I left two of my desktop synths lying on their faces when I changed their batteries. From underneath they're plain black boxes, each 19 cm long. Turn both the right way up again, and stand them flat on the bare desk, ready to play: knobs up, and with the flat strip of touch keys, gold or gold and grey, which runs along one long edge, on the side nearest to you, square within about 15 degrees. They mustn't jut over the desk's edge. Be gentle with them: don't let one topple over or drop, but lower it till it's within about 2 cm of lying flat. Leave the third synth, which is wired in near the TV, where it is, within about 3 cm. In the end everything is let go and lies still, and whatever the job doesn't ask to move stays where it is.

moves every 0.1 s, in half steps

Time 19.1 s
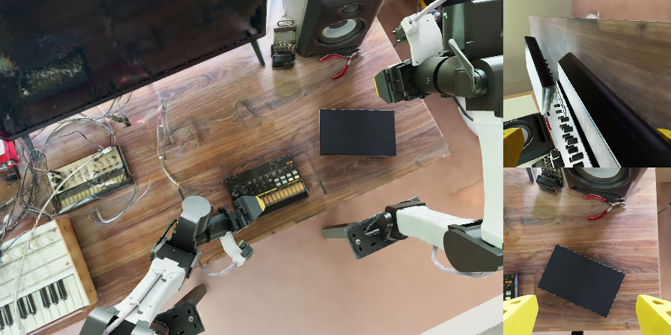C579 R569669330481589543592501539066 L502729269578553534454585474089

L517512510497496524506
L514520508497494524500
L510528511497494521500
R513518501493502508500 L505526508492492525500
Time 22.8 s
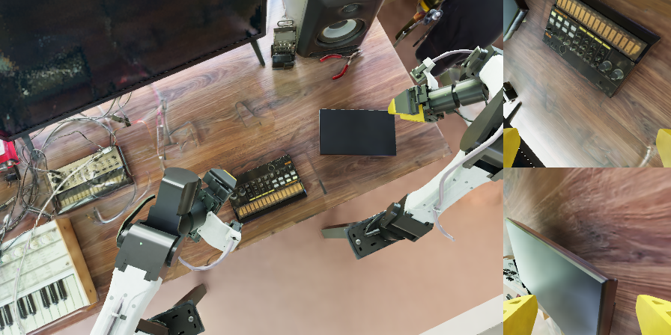C579 R591732332429570496570571503066 L480699274539585536456552427092

R490554494499494497500 L349440550473370470500
R483540490497496498500 L341440533474364466500
R474526489497496498500 L339440521476362465500
R462512494497496498500 L338440502479360462500
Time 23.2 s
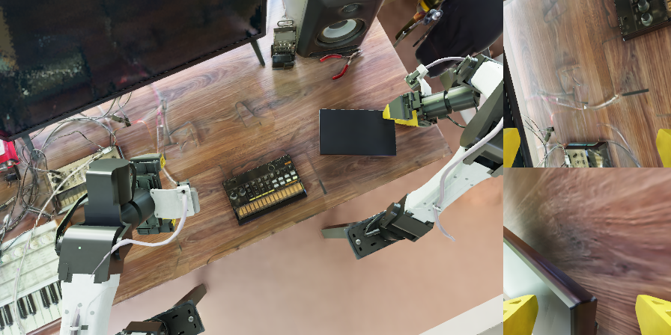C579 R590738331429570496570571504065 L458690279526585545513543411092

R450506491495496497500 L341440490483358462500
R444504488494494499500 L344442473488358461500
R500500500500500500500 L500500500500500500500
R500500500 L500500500500500500500
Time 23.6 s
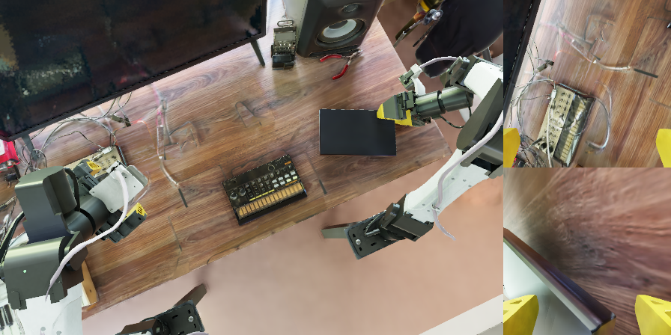C579 R587738331428570497570572505064 L439680277512585552564533431092

R505502503 L509512501496510502500
L480514495494490499500
R503502502 L487512502496492500500
L490510501496494500500
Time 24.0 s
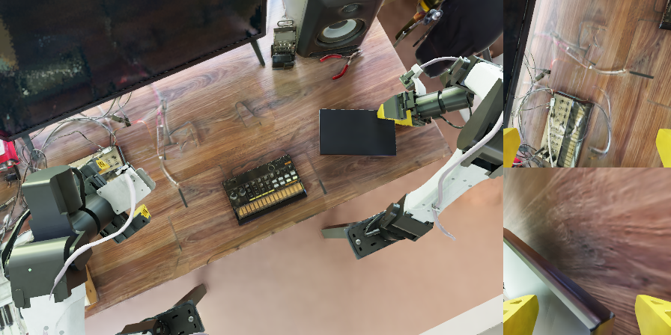C579 R587738331428570497569572505064 L440680277513585551561533429092

L490510501496494500500
R503498499498496496500 L462500494493468491500
R502496497496492495500 L433490484491442483500
R498494496496492495500 L405476472494414475500
R497492498497492493500 L390466463494396471500
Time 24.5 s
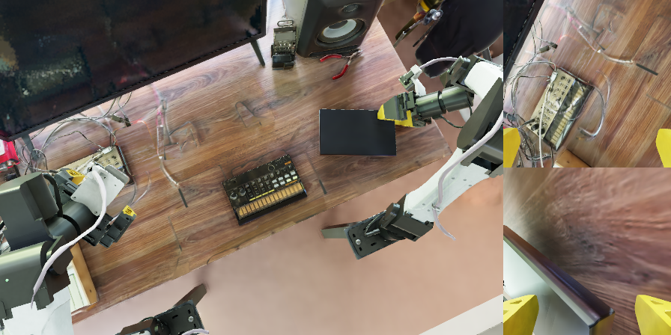C579 R587738331428570495570572504064 L429678273505586550583524450092

R493494500499494495500 L388464450496384467500
R490494501499494495500 L389460444499380467500
R487494502500496496500 L401466439501384468500
R485494502500496496500 L412468441504390470500
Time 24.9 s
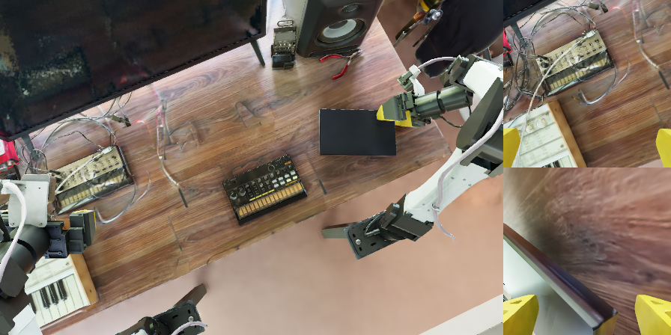C579 R586738330429570494570571504064 L412670262490587548599508507092

R487494502 L434480451503410476500
R488494500 L447486459502428480500
R490494501 L467496478500454488500
R490494501 L478502489499474495500
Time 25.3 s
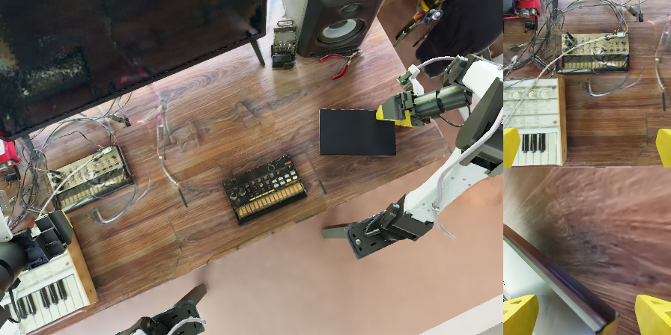C579 R586738330429570494570571504064 L405667256482587545592498540092

R491494499 L488508497498488496500
R491494499 L489508498497492498500
R493494500 L491508499496494500500
R497494498 L491508499
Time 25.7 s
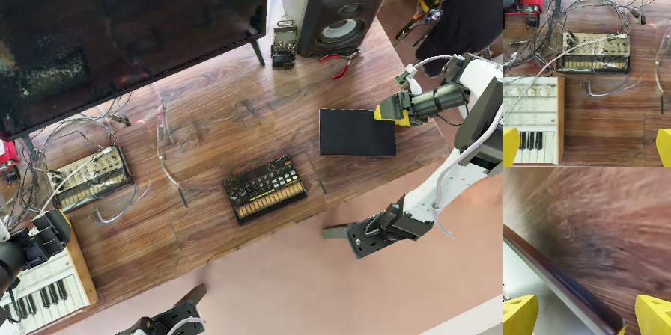C579 R585738331430571493571571505064 L404667256482588545590497543092

R501494498 L493506500
R501494498 L496504500
R502494501
R502494501
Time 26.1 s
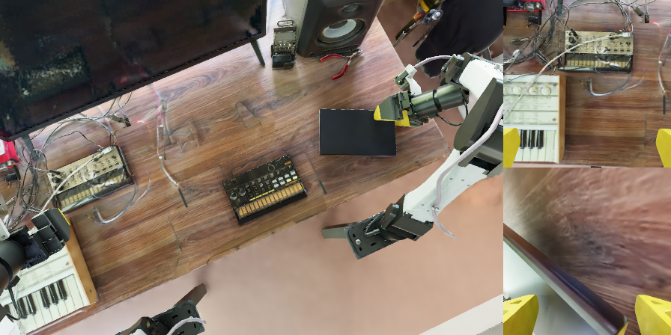C579 R585738330431571492571570505064 L404668256481588543590497544092

R501496503
R501496503
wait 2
R495498501
R490500501501504503500
R484500500
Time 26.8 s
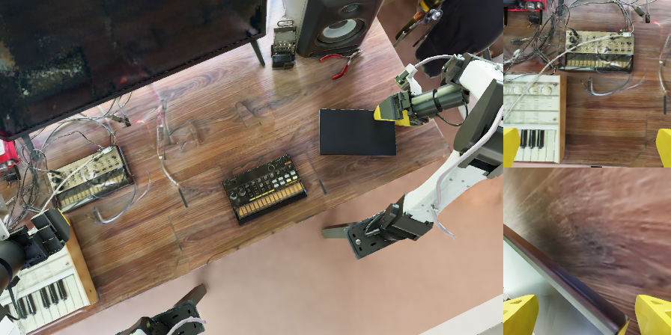C579 R585738330431572493572569505064 L403668256481588543590498544092

R479502499
R479500499
R481500500
R483500501
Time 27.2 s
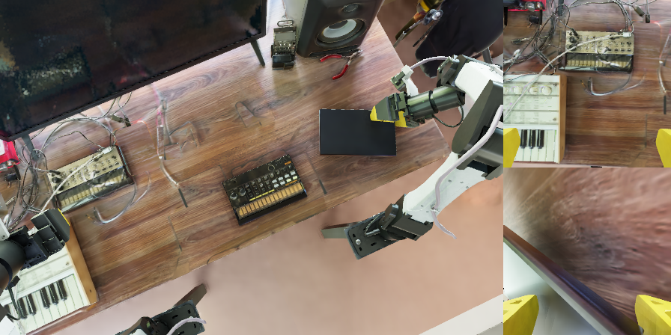C579 R582738330431572493572569505064 L403668256481588543590498544092

R486500501
R488500500
R490500501
R493500500
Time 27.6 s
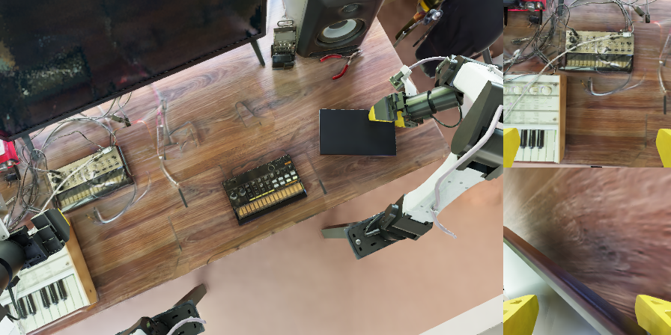C579 R582738330431572494572570504064 L403668256481588543590498544092

R493500500
R493500500
R493500500
R495500501
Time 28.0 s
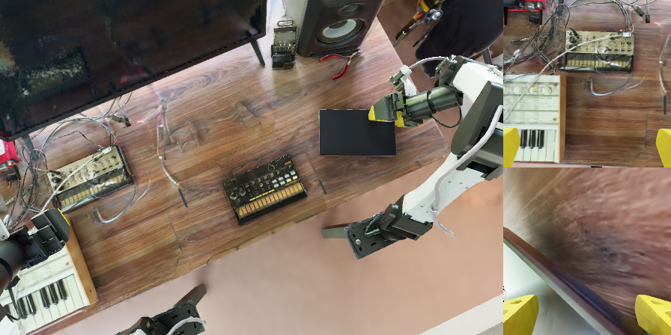C579 R581738330430572494571570505064 L403668256481588543590498544092

R496500500
hold
hold
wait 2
R502492501499500502491
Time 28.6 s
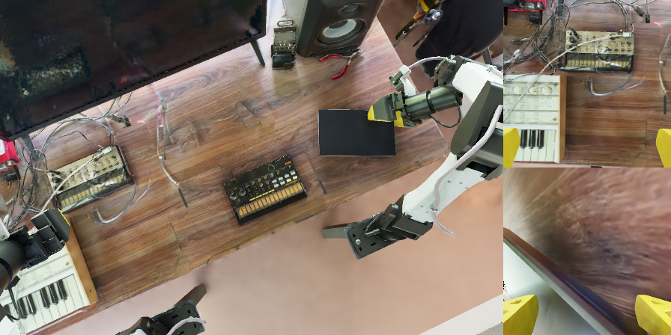C579 R581738330430571494571570505063 L403668256481588543590498544092

R505486503500500504491
R503472502499500509482
R506460510503500511482
R505452515506500513482
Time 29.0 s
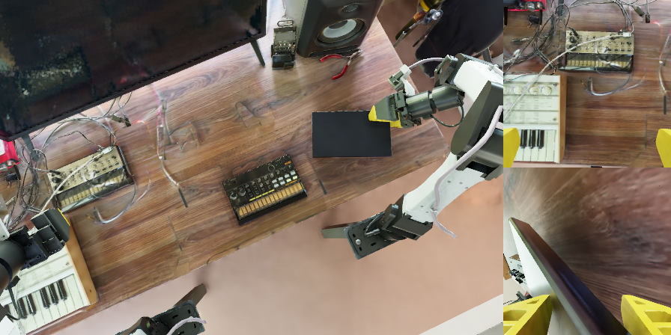C579 R578733329424565492565576500044 L403668256481588543590498544092

R507452516509498512482
R505450512509498512482
R503450511510498511482
R501454510511496509482
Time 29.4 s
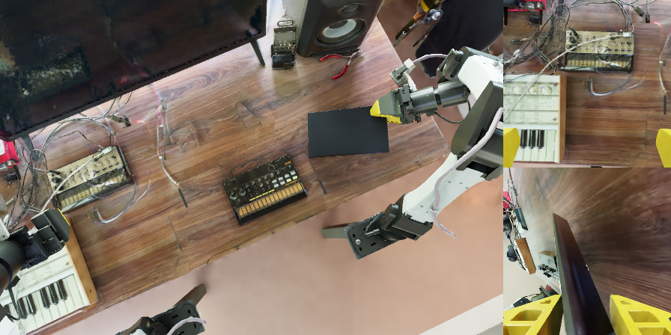C579 R575725329417555492555584498029 L403668256481588543590498544092

R499454509511496509482
R501460510511494504483
R501464510512496503484
R503466511512498503491
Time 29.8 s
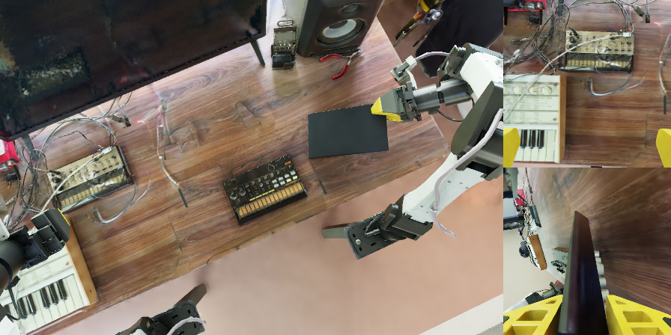C579 R574720328414550491550586498025 L403668256481588543590498544092

R502466513512498500491
R504462514512498500491
R505460515513500498490
R505458515513500498490
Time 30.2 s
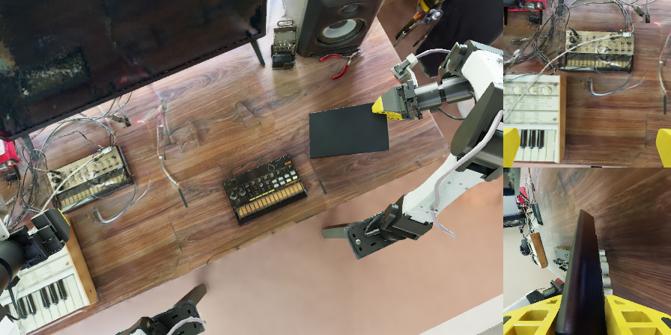C579 R574718329414550490550586500024 L403668256481588543590498544092

R505456512510502499490
R504462514509502501490
R504470514509502501490
R502474513508502502490
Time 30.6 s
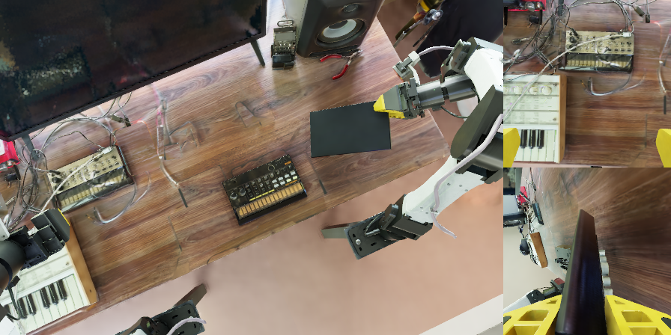C579 R574716329414551491551586500024 L403668256481588543590498544092

R503476511508502502490
R503476511508502502490
R502476513508502502490
R503480511506502501490
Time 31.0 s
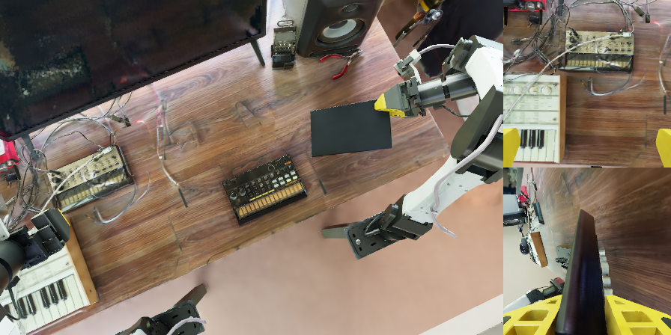C579 R574715329414551491551586502024 L403668256481588543590498544092

R502484508506504501490
R501490505
R500494504
hold
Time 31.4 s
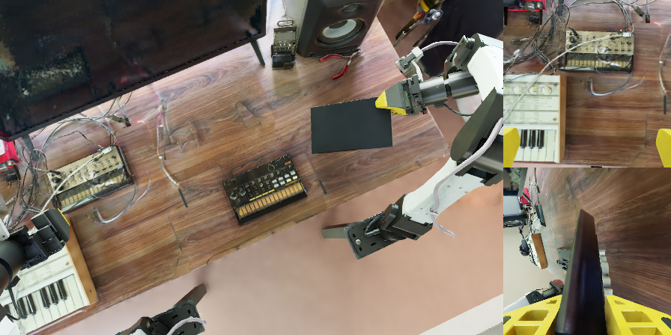C579 R574713330414551493551586504024 L403668256481588543590498544092

hold
hold
hold
hold
R476472490510488487490
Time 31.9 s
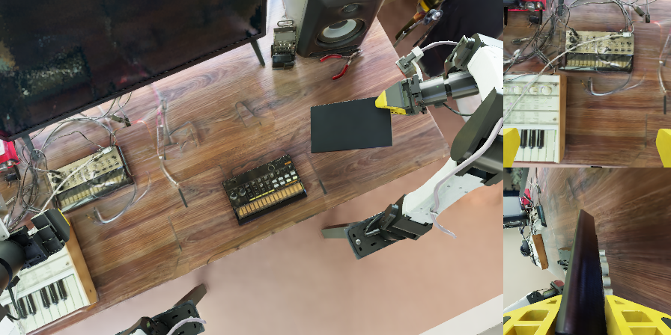C579 R574712330414551493551586504024 L403668256481588543590498544092

R452442479521476473490
R422410463533464457490
R408396455538460448490
R400398445540460445490
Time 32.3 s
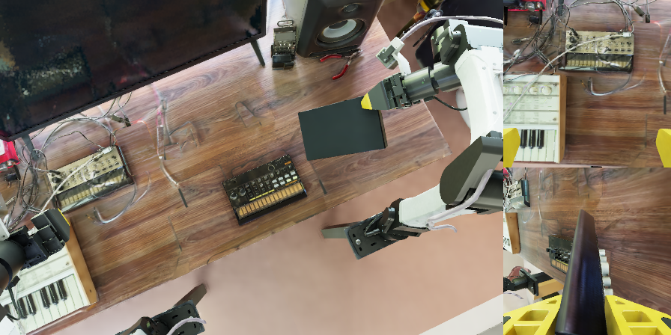C579 R559696324428569489562570535024 L403668256481588543590498544092

R396406441541462443490
R389418432544464445490
R386424433550466446490
R384440429557468450490
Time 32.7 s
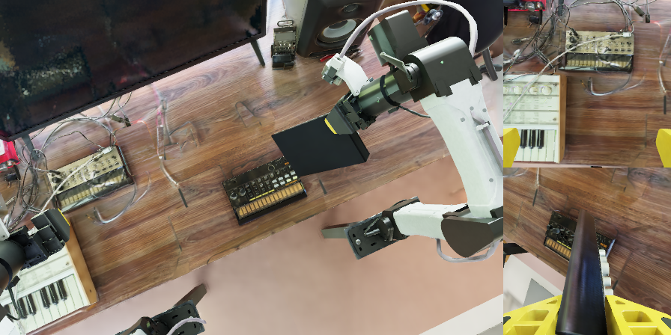C579 R536679308449586491557541571024 L403668256481588543590498544092

R380450436566470455490
R377470437574472462490
R372482445583472470490
R364510454587470475490
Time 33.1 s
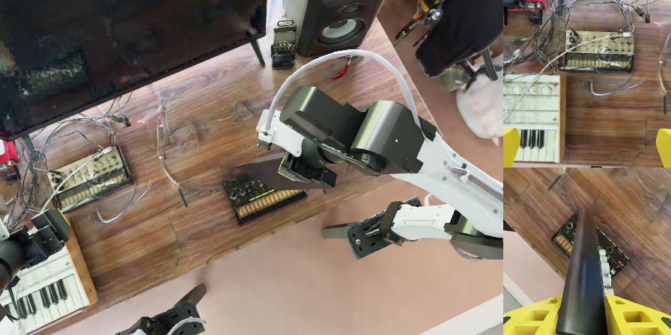C579 R513672287460592506532508594024 L403668256481588543590498544092

R358528460592466478490
R359538463596458487490
R359540463599452494490
R367550465599442498490
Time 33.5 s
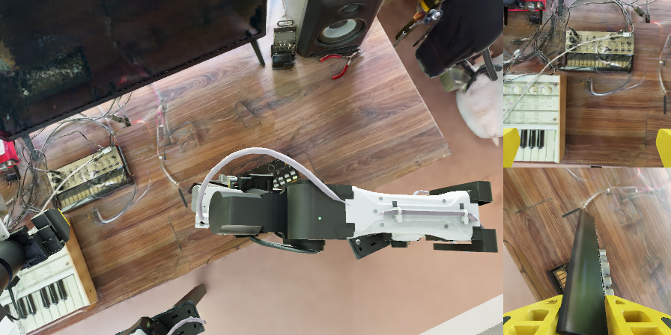C579 R487678270453585524501474596024 L403668256481588543590498544092

R379572465599434494490
R391590472596426494490
R400594473595420496490
R414598480596414499490
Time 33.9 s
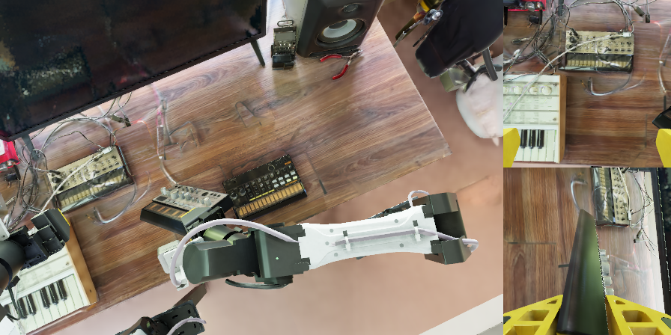C579 R466691258433569525468442575024 L403668256481588543590498544092

R422606482594410502490
R435614487589406506490
R443622490584402508490
R453624500574404512490
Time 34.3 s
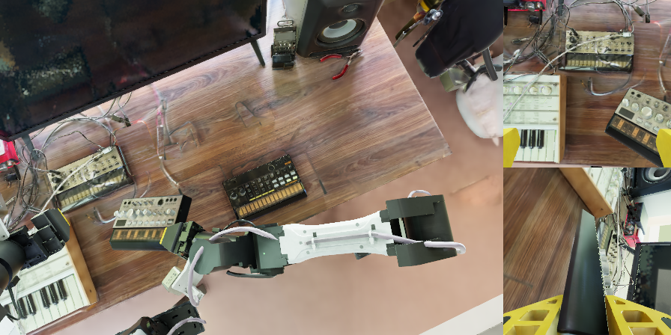C579 R454705252415552505451418529024 L403668256481588543590498544092

R460620509565408515490
R470604508551418516490
R478588506537428515490
R487558499526448511490
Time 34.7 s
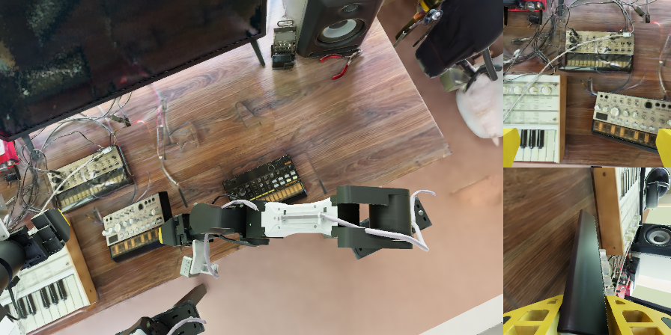C579 R450721254415547478453412493024 L403668256481588543590498544092

R489536498520466509490
R490526497513484505490
R487522502510494503490
R486520508508500502490
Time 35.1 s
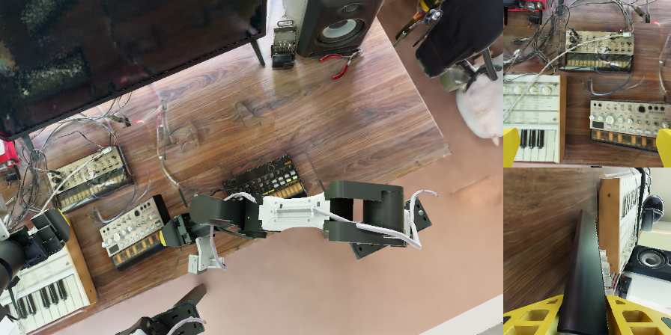C579 R450722252417546469457411485024 L403668256481588543590498544092

R486518512508504502490
R486518512508506502490
R485518514508506502490
R486516515506508501490
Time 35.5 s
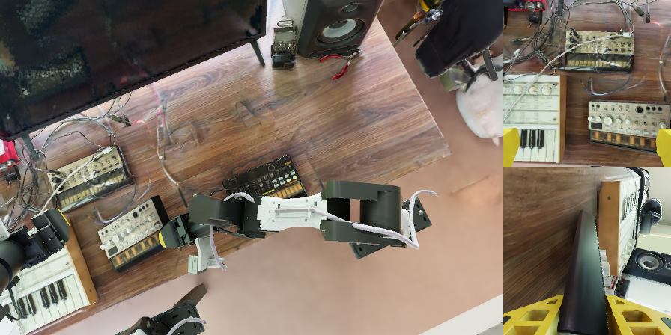C579 R449723252417545468459411483024 L403668256481588543590498544092

R492514514504508500490
R495512513504508498490
R498510511504506498490
R498508511503506499490
